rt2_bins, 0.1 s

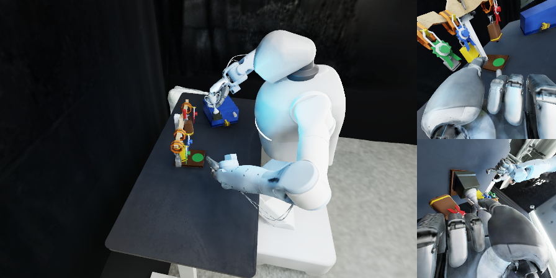R 376 -122 240, 0 71 -70, -93 25 26, 8, tips -49 -85 193, -45 -98 193, -27 -76 98, -7 -80 92, 11 -87 83. L 371 156 127, 46 -89 -1, -35 -17 -92, 39, tips -50 73 198, -49 121 198, -22 76 100, -3 78 94, 16 85 83. Camera 309 932 973, 7 -74 -67, -100 -10 0

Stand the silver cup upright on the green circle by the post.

0 134 137 116 122 126 136 255 128 128 128 128 128 128 128 128 128 128 128 128 128 128 128 128 128 128 128 128 128 148 128 128 128 128 128 128 128 128 128 128 128 128 128 128 128
